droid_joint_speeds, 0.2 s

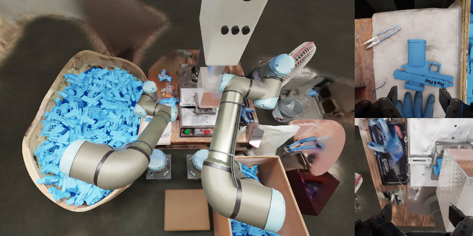R joints -108 -65 -108 -69 98 -16, 377 -354 422, 49 0 -87, -2 100 -1, 87. L joints 71 -108 137 -119 -91 -13, 336 163 118, 0 0 -100, 8 100 0, 66. Camera -191 32 1082, 46 -2 -89, -1 -100 2

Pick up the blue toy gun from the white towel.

[0.00, 0.00, 0.00, 0.00, 0.00, 0.00, 0.00, -0.06, -0.14, 0.21, -0.07, 0.00, -0.06, 0.24]
